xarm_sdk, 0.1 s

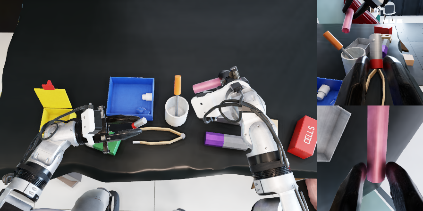R 425 -140 149, 68 17 -71, 55 53 65, 20. L 278 41 119, 39 -92 -5, -92 -39 -4, 14. Camera 91 -61 740, 37 9 -92, 24 -97 0
right.set_servo_cartesian([425.3, -140.3, 149.0, 137.8, 15.5, 120.1])
right.set_gripper_position(243)
left.set_servo_cartesian([278.2, 40.7, 119.1, -140.8, -86.6, -106.4])
left.set_gripper_position(169)

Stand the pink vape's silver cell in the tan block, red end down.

right.set_servo_cartesian([428.8, -167.7, 120.6, 143.4, 11.6, 111.4])
right.set_gripper_position(96)
left.set_servo_cartesian([273.5, 28.8, 130.3, -110.0, -84.4, -139.3])
left.set_gripper_position(0)
